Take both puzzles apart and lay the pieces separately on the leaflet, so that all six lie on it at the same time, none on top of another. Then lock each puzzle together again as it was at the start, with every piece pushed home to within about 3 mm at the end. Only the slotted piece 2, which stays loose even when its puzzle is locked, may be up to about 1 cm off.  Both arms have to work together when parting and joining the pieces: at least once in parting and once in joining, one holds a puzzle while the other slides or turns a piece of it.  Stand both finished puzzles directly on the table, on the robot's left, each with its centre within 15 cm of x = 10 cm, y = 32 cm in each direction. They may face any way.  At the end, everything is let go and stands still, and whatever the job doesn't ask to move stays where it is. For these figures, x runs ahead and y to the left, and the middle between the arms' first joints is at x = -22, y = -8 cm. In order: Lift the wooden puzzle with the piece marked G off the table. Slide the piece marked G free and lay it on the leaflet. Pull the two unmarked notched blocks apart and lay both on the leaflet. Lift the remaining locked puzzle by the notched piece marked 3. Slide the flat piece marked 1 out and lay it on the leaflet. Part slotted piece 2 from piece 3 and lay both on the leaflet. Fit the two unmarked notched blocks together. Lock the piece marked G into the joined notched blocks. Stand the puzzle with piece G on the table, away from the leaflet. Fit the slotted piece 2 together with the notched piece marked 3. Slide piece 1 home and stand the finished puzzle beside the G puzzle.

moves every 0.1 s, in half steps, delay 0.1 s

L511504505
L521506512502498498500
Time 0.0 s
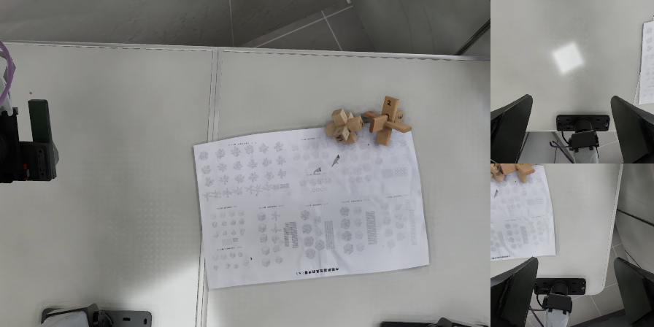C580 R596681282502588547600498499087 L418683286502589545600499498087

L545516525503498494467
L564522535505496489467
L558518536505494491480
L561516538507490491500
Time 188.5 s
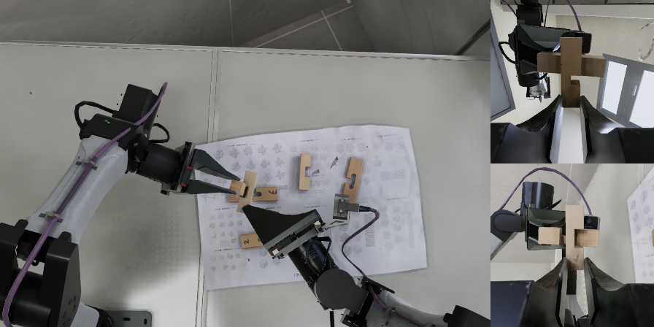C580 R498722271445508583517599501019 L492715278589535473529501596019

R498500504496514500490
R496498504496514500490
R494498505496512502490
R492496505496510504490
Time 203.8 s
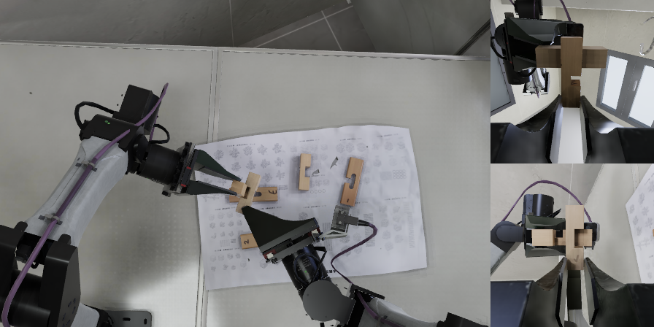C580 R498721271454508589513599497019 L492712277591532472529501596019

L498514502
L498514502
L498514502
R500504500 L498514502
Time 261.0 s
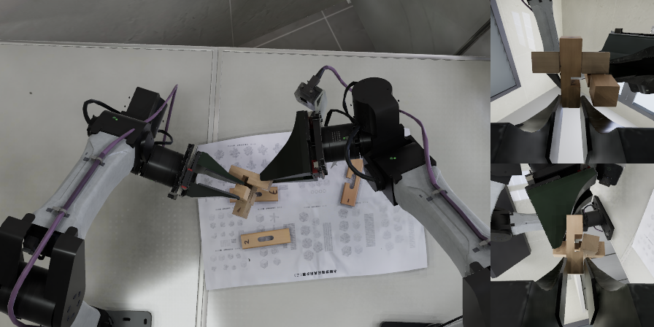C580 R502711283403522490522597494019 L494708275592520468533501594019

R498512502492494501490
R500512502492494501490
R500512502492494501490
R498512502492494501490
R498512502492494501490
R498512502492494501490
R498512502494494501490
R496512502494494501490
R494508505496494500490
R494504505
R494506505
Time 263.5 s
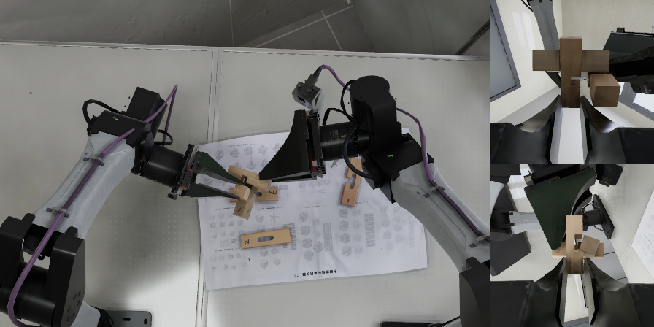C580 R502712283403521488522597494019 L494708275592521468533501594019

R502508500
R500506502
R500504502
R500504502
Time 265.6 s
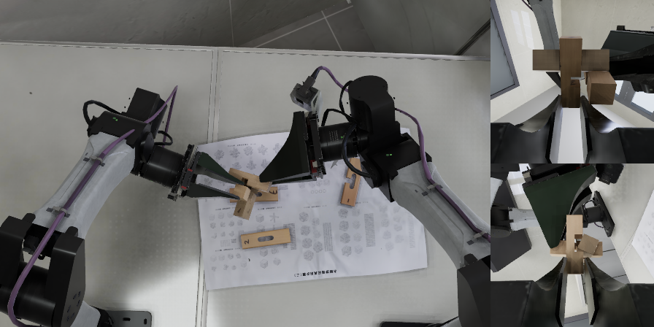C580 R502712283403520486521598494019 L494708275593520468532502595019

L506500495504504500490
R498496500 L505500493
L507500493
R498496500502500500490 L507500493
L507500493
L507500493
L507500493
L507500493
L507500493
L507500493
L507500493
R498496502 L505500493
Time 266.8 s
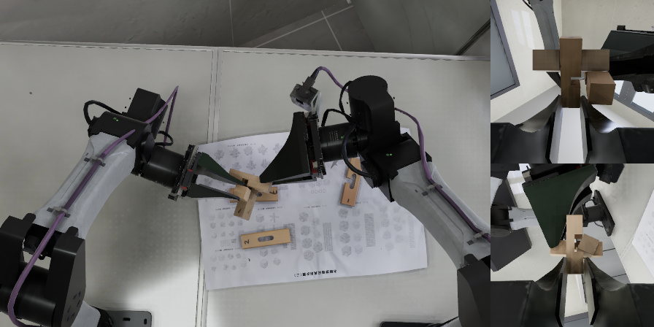C580 R502712282403520485521598494019 L494708275592520467533502594019

R498496502 L504500496
R496496504 L504500496
R496496504 L504500496
R496496504 L504500496
R496496504 L504500496
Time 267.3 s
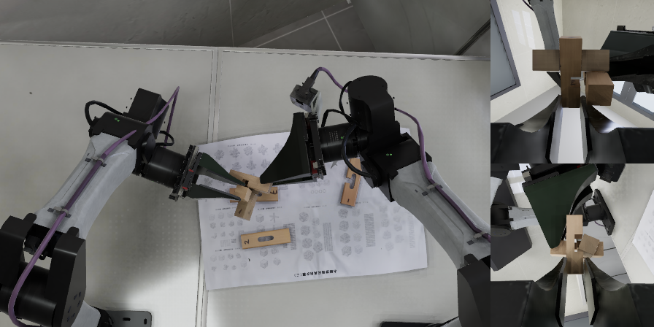C580 R502712282403520485521598494019 L494708275592520467533501594019

R496496504 L504500496
R496496504 L504498496
R498498504 L504498496
R498498502 L502498496
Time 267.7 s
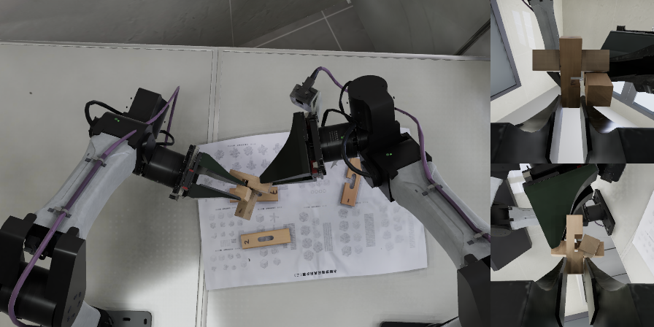C580 R502712282403520485521598494019 L494708275592520467533501594019

R498498502 L502498496
R498498504 L502498496
R498500504 L502498496
R498502504 L502498496
R498502504 L502500496
R498506504500502498490 L502498496
R498508504 L502500496
R498510504 L502500496
R498512504498502498490 L502500496
R498516504 L502500496
R498518504 L502498496
R498518504496502496490 L502500496
R498520504 L502500496
R498520504 L502498496
R498520504 L502500496
R496520504 L502500496
R498520504 L502500496
R498518504
R498518504
R498518504
R498518504
R498518504
R498516504
R498516504
R498514504 L500496498
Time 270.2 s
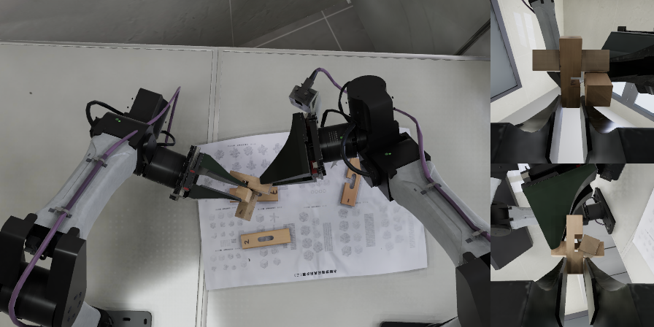C580 R502713282403520484521598493019 L495708274592521467534501594019

R498514504 L500496498
R498514504 L500496500
R498514504 L500496500
R498514504 L500496500
R498512504 L500496500
R498512504 L500494500
R499510506 L500492500
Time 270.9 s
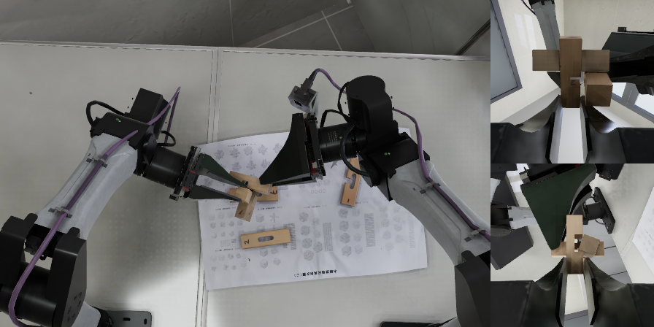C580 R502713282403520484521597492019 L495709274592522467534501594019

R499508506 L500492500
R499508506 L500492500
R499508506 L500490500
R499506506 L500490500
R499506506 L500490500
R499506506 L500490500
R499506506 L500490500
R499506506 L500490500
R499506506 L500490500
R499506506 L500490500
R501506506 L500490500
R501504506 L500488500
R501504506 L500488502
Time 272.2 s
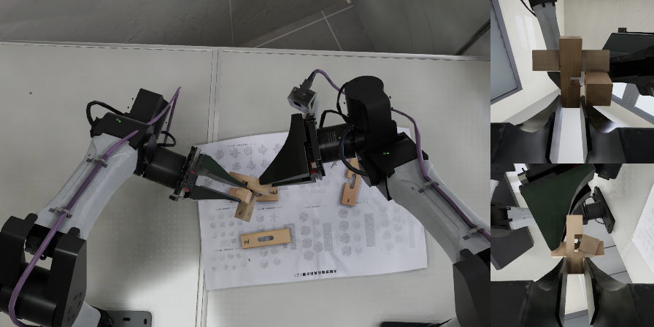C580 R502714282403520484521597491019 L495709274591523467534501594019

R501504506 L500488502
R501504506 L500488502
R501504506 L500488500
R501504506 L500488500
R500504504 L500488502
R500504504 L500488502
R500504504 L500488500
R500502504 L500488502
R500502504 L500488502
R498500504499502494490 L500488502
R498498504499502492490 L500488502
R498496504499502488490 L500488500
R498496504498502486490 L500488500
R500496504498502484490 L500490500
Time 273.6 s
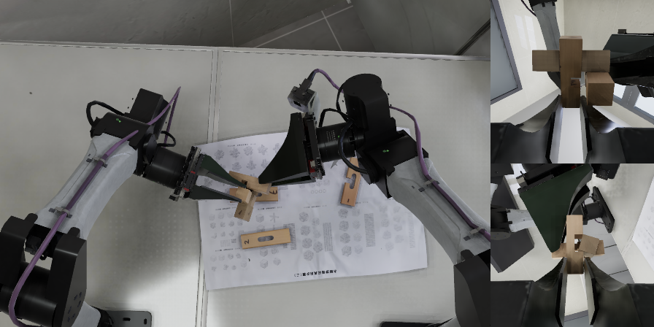C580 R502714282404523484525596489019 L495709274592522467534501594019

R500498502498502482490 L500490500
R500500500496500482490 L500492500
R502500500496500482490 L500492500
R502500500496500482490 L500494500
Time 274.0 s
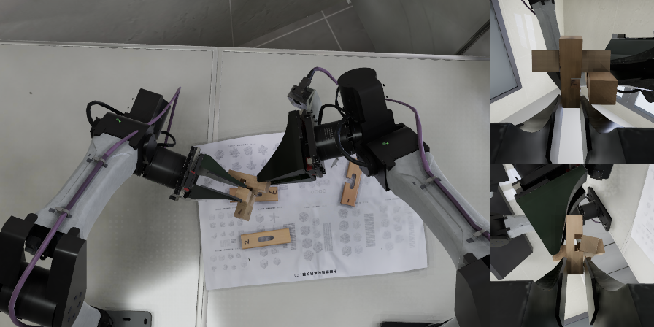C580 R501713282406530483533593486019 L495709274592522467534501594019

R502500500498498482490 L500494500
R502500500498498482490 L500494500
R502500500498498484490 L500492500
R502500500498498484490 L500492500
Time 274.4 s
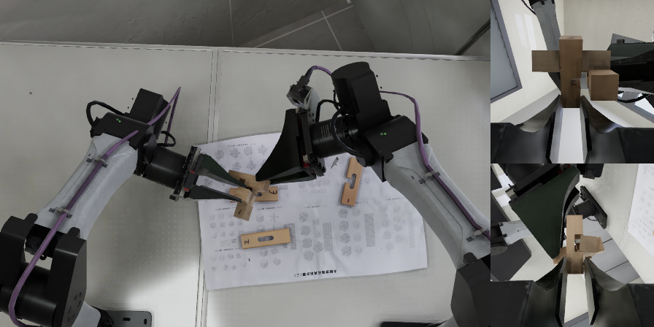C580 R501713283409538482541590483019 L495709274592522467534501594019

R502500500498498486490 L500492500
R504502500499498488490 L500492500
R504502500499498490490 L500492500
R506504497499498492490 L500494500
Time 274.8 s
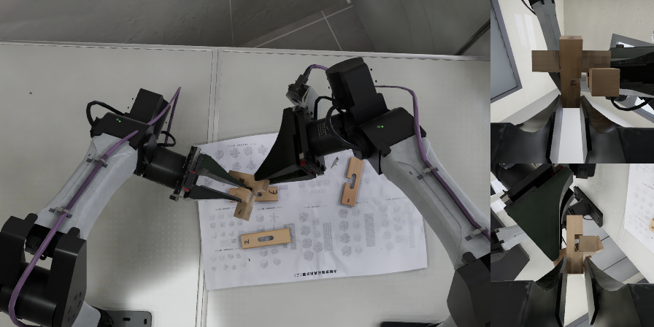C580 R501713283412544481547586481019 L495709274592522467534501594019

R506506497499498494490 L500494500
R508508497 L500494500
R506508497 L500494500
R506506497 L498494502
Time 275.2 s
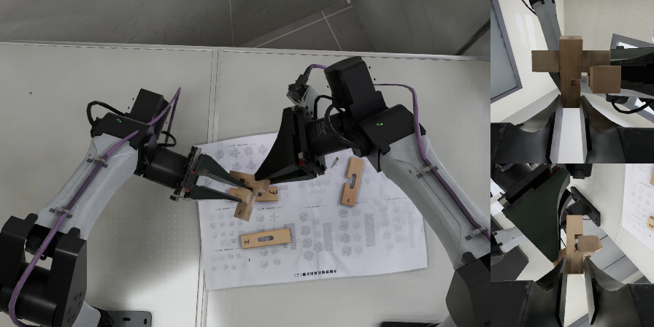C580 R501713283413546481549585481019 L495709274592522467534501594019

R506504497 L498494502
R506504497 L498494502
R504502498502498502490 L498494502
R504502498 L498494502
R504502498 L500494502
R504502498 L500494502
R504502498 L500494502
R504500498 L500494502
R504500498 L500494502
R504500498 L498494502
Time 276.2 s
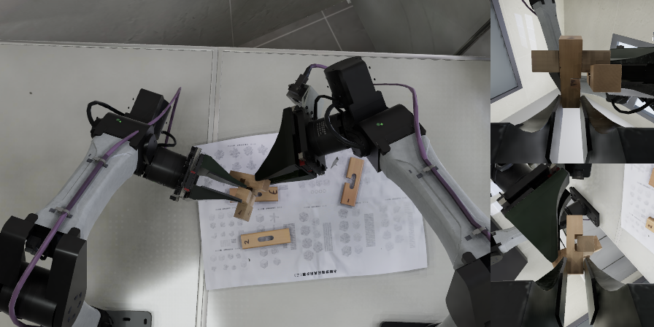C580 R501713283413546481549585482019 L495709274592522467534501594019

R504500498 L498494502
R504500498 L500494500
R504500498 L500494500
R504500498 L500494500
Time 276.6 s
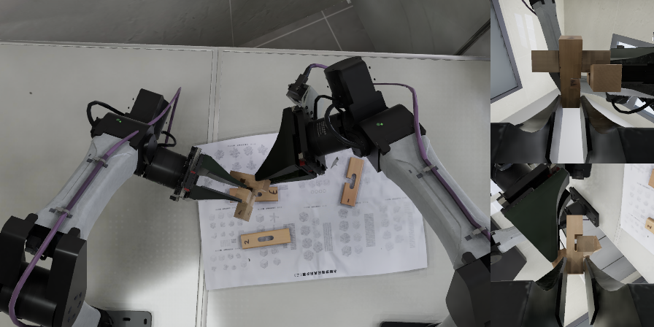C580 R501714283413546481549585482019 L495709274592522467534501594019

R504500498 L500494502
L500494502
R504500498 L500494502
L500494502
R504500498 L500494502
R504502498 L500494502
R504502496500502504490 L500494502
R504504496503504506490 L500494502
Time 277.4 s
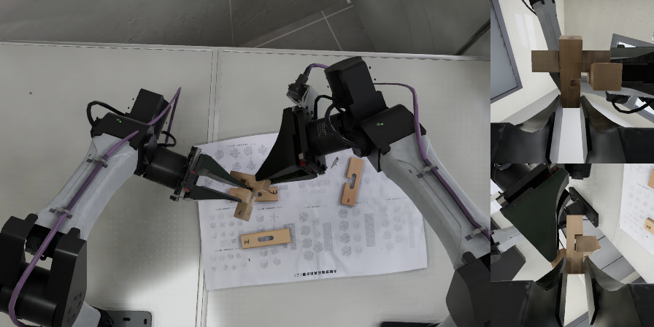C580 R502714283413546481549585483019 L495709274592522467534501594019

R504502496505504509490 L500496500
R504500496507506509490 L498494502
R504502498507506511490 L498494502
R504502498508504513490 L496494504
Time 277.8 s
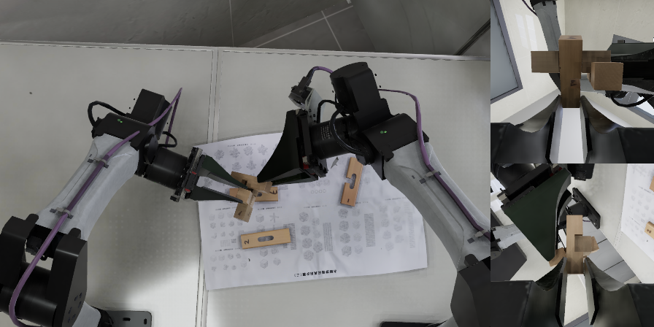C580 R502715282410540484543589485019 L495709274591522466535501594019

R504502498508504515490 L496494504
R504502498506502515490 L496494504
R504502498506502515490 L496492504
R502502498506502515490 L496492504
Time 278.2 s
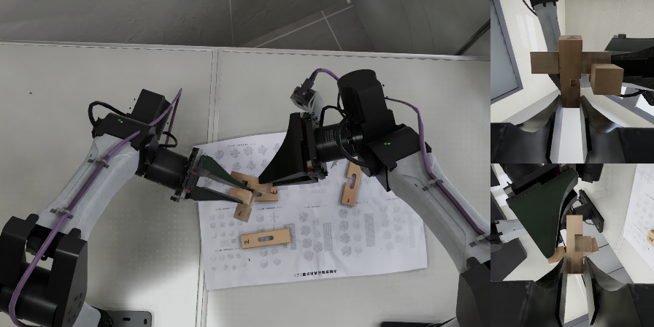C580 R502715282406532486534593489019 L495709274591522466535501594019

R502502498506502515490 L496492504
R504502498506504517490 L496492504
R504502498506502517490 L496490504
R504502498506502517490 L496490504
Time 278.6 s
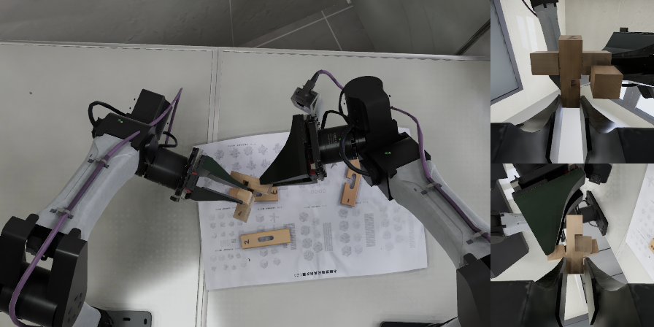C580 R503716282404523487524597493019 L495710274591523466535501594019

R504502498504502518490 L496490504
R502502498502502518490 L496490504
R502502498500500518490 L496490504
R502504498498498516490 L496492504
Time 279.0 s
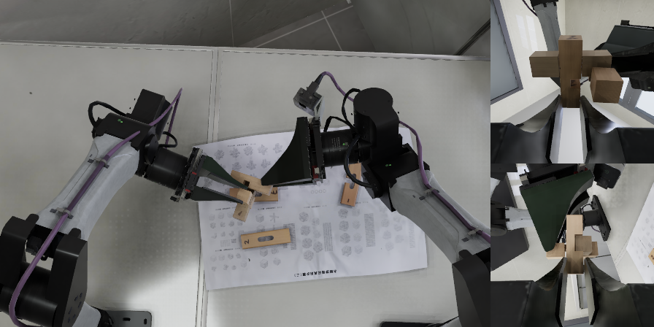C580 R503715282402514490514599499019 L495709274591522466535501594019

R502506498495498513490 L496494504
R504504498495498509490 L496494504
R502502496492498501490 L498494504
R502502496490500497490 L498496502
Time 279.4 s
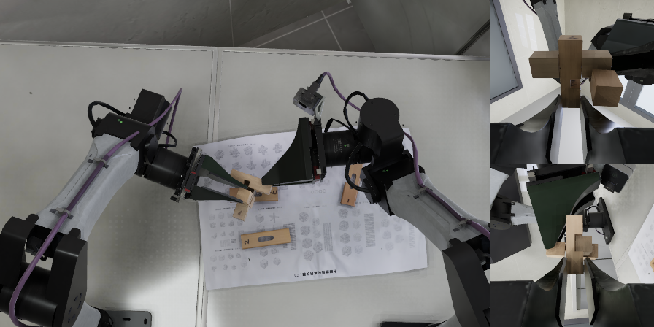C580 R503715282401508489508600502019 L495708274592521466534501594019

R502504496487500491490
R502502496487500489490
R502500496487500489490
R502500496489500491490
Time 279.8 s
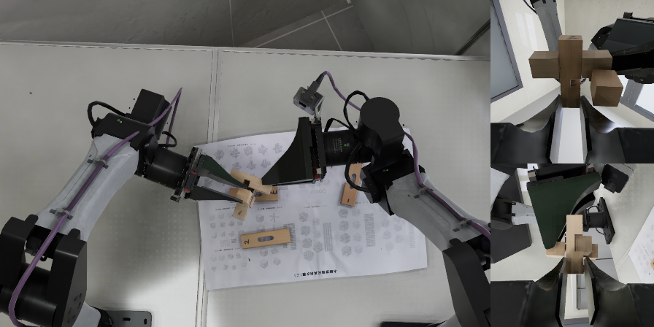C580 R503715282401509489509600501019 L495708274592521466534501594019

R502500496491500491490
R502500496491500493490
R502500496493500493490
R502500496493500495490
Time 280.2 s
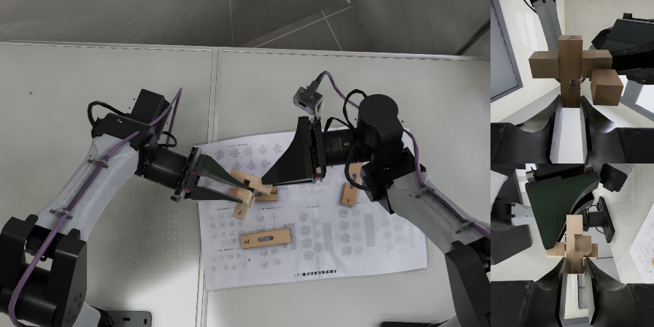C580 R503715282401510489510599500019 L495708274592521466534501594019

R502500496493500495490
R502500496491500495490
R502500496491500495490
R502500496491500495490
R502500496491500495490
R502500496491500495490
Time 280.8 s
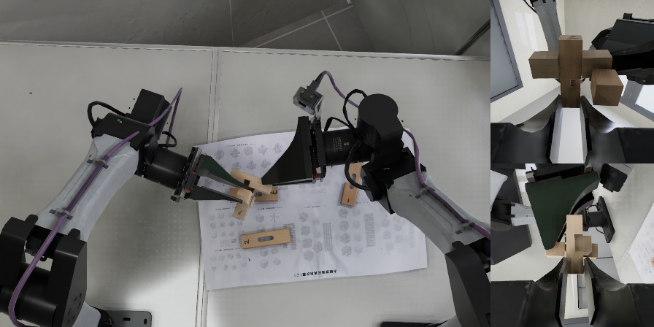C580 R503715282401511489511599500019 L495708274592521466534501594019

R502500496493500495490
R502502496493500495490
R502502496493500495490
R502504496494500497490
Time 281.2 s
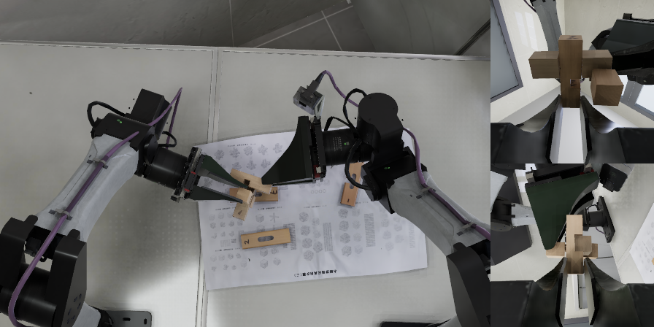C580 R503714282401511489511599500019 L495708274592520466534500594019

R502504496494500497490
R502504496494500497490
R502504496494500497490
R501502494494498497490
R501502492492496497490
R501500492492494497490
R499498488492492497490
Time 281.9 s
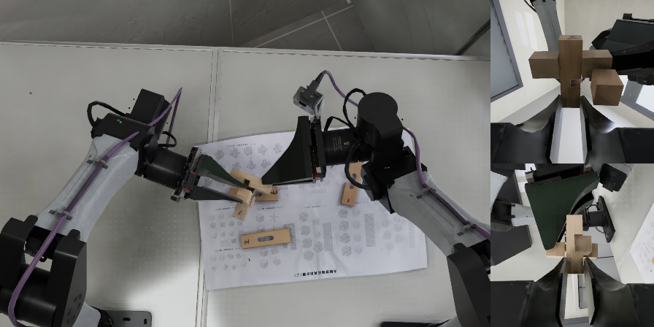C580 R503714282401511489512599499019 L495708274592520466534500594019

R498496486492490499490
R498496486492490499490
R498498484492490499490
R498498484492490499490
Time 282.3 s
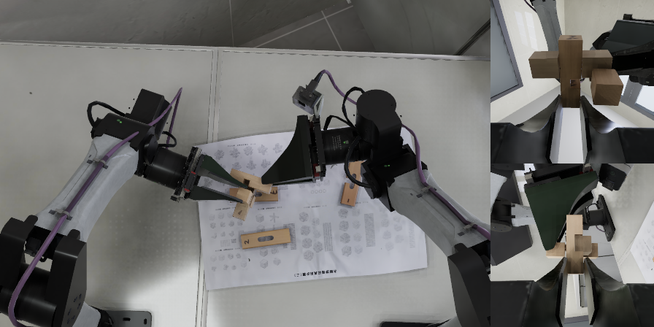C580 R503714282401512488512599498019 L495708274592520466534500594019

R498498484492490501490
R500498484492490501490
R500498484494490501490
R500498484492490501490
R498498484492490501490
R498498484492490501490
R500498484492490501490
R500498484492490501490
R500498484492490501490
R498498484492490501490
R500498484492490501490
R498498484494492501490
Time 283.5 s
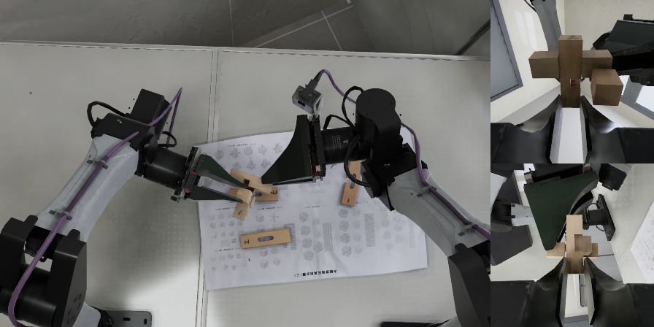C580 R503714282402512488513599498019 L495708274592520466534500594019

R498500486494492501490
R498498486494492501490
R498498484494492501490
R498498484494492501490
R500494484494492501490
R500492482494494501490
R500490480494494501490
R500488480494494501490
R500488478494494501490
R500486478494494501490
R500486478494494501490
R500486478494494501490
R500486478494494501490
R500486478494494501490
R500488478496494502490
R500490482496494502490
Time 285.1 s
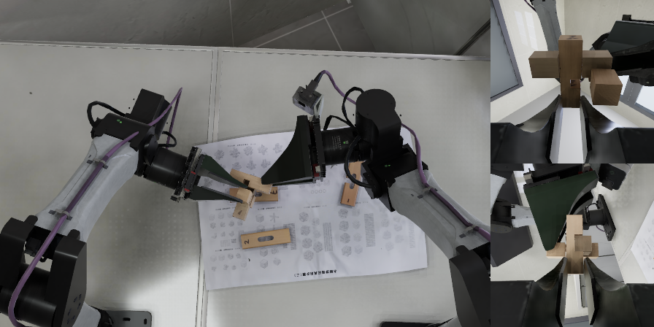C580 R502714281402513488513599497019 L495707274592520466534500594019

R501492488498494502490 L500504500
R503492494 L500506500
R503492494 L500504500
R503492494 L500504500
R503492494 L500504500
R503492494 L500504500
R503492494 L500504500
R503492494 L500504500
R501492494 L500504500
R501492494 L500504500
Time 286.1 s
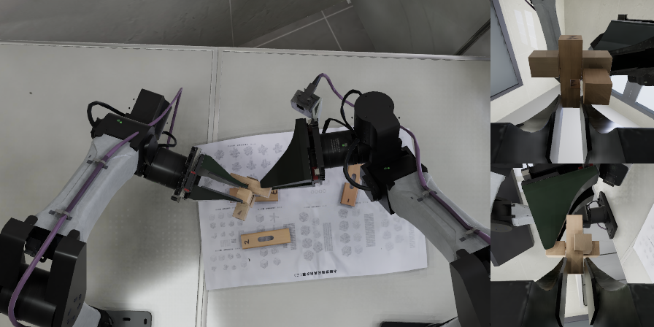C580 R502714280402513487514599496019 L495707274592519466534500594019

R502492496 L500504500
R501492494500494504490 L500504500
R501494494500492504490 L500504500
R501494494498490504490 L500504500
R499494492498488504490 L500504500
R501494494500488504490 L500504500
R502494496500488504490 L498504500
R504494496500490504490 L498504500
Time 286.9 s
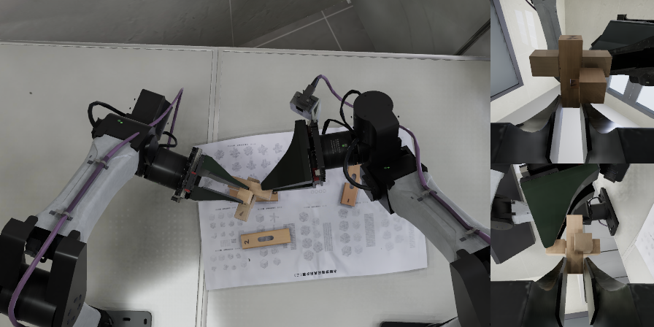C580 R502714280402513485514599495019 L495707273592519466535500594019

R506494495500490504490 L498504500
R507494493500492504490 L498504502
R507494493500494504490 L498504502
R505494491500496504490 L498504502
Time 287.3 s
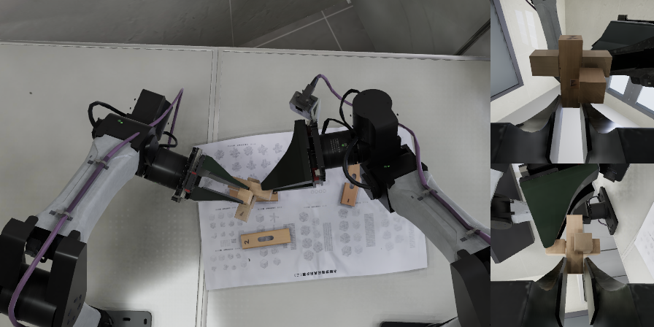C580 R502714280402513484514599495019 L495707273592520466535500594019

R505494489 L498504502
R503494488500500504490 L498504502
R500496486 L498504502
R498494486500502504490 L498504502
R496494486 L496502504
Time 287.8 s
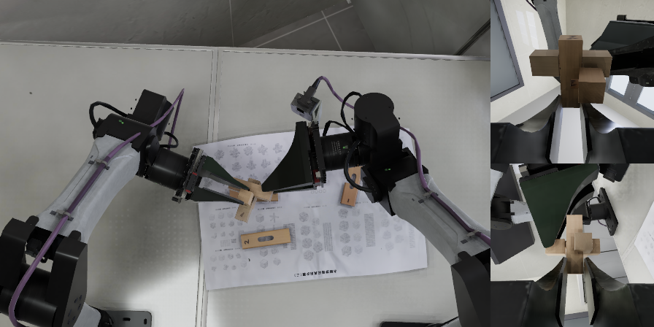C580 R503714279402513486514599495019 L496708273592520466535500594019

R497494488 L496502504
R497492492502500504490 L496502504
R499492494 L496500504
R499492494 L496500504
